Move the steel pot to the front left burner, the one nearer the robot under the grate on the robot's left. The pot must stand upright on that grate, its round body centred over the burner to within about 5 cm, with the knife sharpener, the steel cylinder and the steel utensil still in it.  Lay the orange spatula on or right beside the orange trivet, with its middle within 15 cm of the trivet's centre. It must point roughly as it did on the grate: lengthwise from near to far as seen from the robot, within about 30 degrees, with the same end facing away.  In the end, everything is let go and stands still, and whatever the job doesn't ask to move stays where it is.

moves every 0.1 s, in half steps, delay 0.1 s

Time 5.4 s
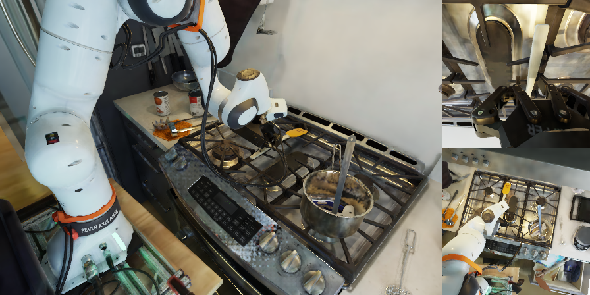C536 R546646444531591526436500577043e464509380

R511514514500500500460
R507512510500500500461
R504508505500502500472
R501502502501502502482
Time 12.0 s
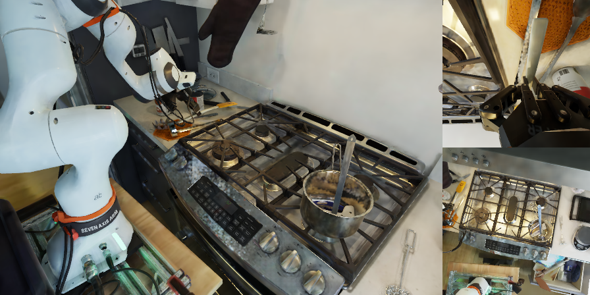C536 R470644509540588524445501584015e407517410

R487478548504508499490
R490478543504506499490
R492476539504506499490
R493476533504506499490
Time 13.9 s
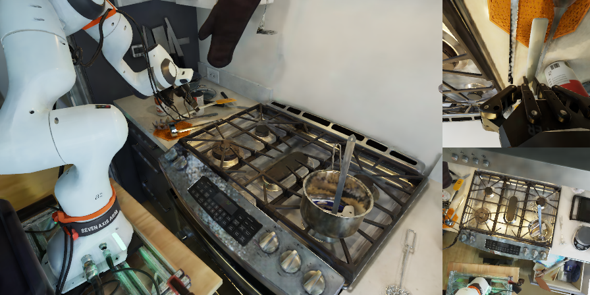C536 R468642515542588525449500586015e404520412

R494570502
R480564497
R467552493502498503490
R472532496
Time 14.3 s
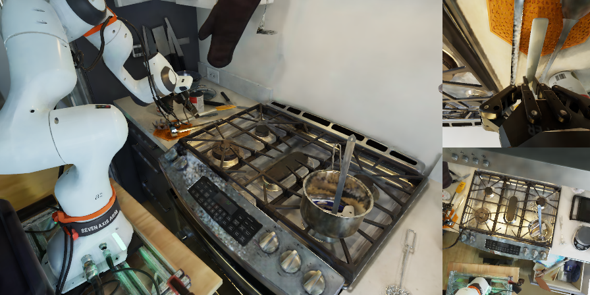C536 R467650513542588523449502586015e403524415

R464518490502498506490
R463508485502498509490
R463506481500498510490
R469504479500498510490
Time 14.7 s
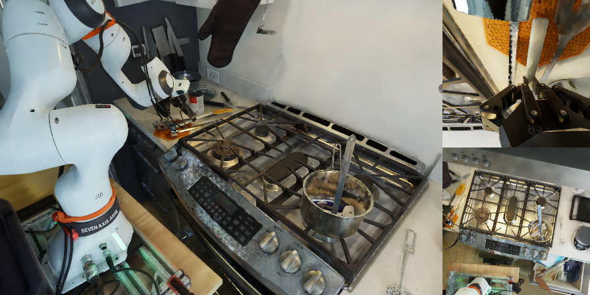C536 R463653512541588522449502586015e401525415

R470506478500498510490
R472506476500498510490
R472506476499498511490
R472506476499498511490
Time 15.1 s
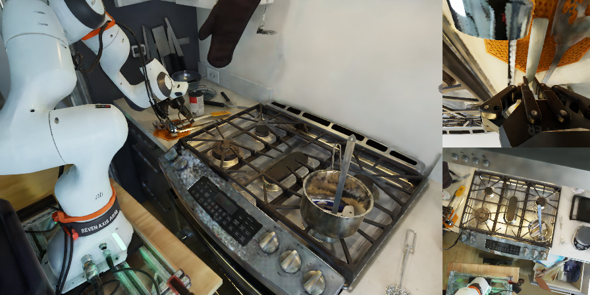C536 R460656511540589522449502586015e401526415

R473506478499498511490
R474506477499498511490
R480500480499498511490
R484496482500498510490
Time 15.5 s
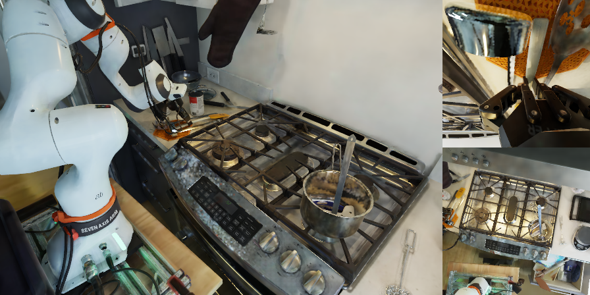C536 R458657510539590521449502586015e401526416

R485498481500498510490
R485498481499498508490
R485496481499498508490
R485496481499498508490
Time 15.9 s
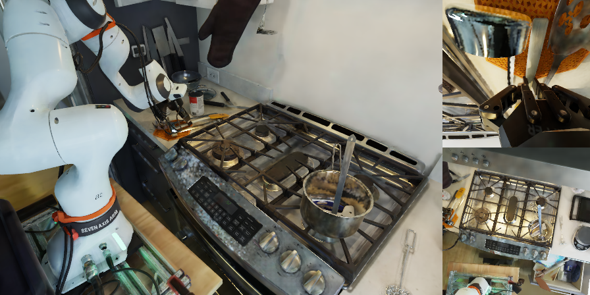C536 R458657510538590521449501586015e402525415

R487496483500496507490
R490496487499496506490
R496496495
hold
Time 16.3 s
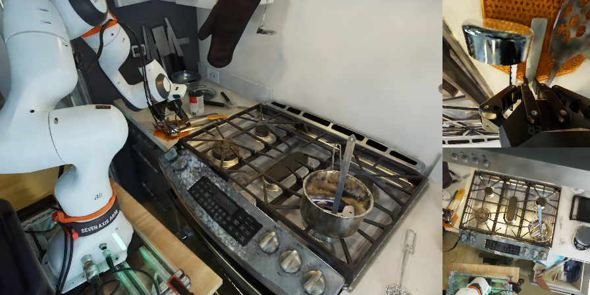C536 R456657508535592520449500586015e403523414

R504500505
R504500505
R504502505
R504502505
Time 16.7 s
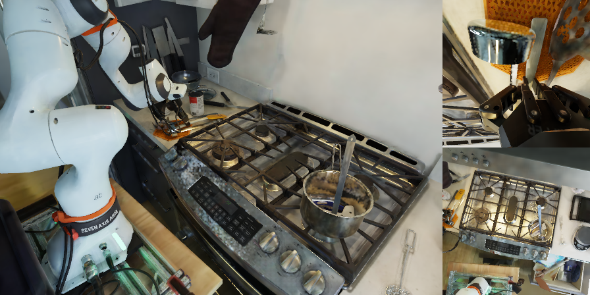C536 R456657507534592521448500586015e404522414

R504502505
R504502505
R504502505
R504502505
R504502505500500497514
R504502505500500497512
R504502505500500497512
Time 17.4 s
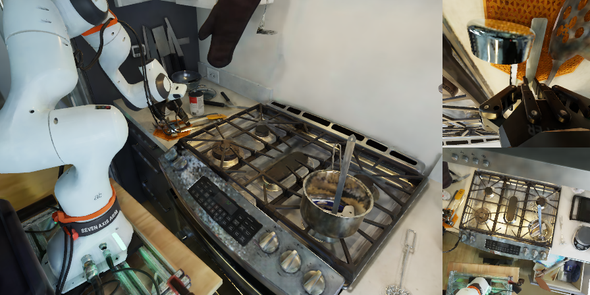C536 R456657507534592521448500585020e404522414

R504504502
R504504502
R502502503
hold
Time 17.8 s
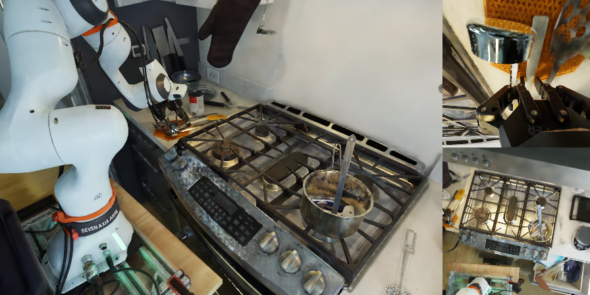C536 R456657507534592521448500585028e404522414

hold
hold
hold
hold
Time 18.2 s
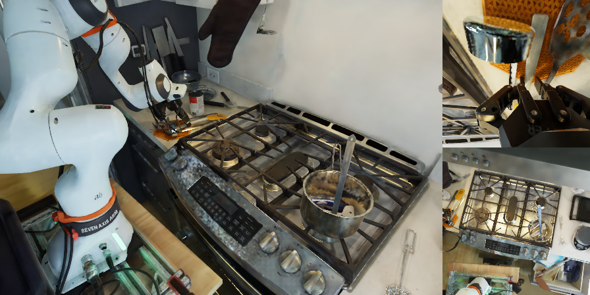C536 R456657508535591521447500585028e403523414

R491454492
R481406485
R470364470496488505513
R458340449490472513513
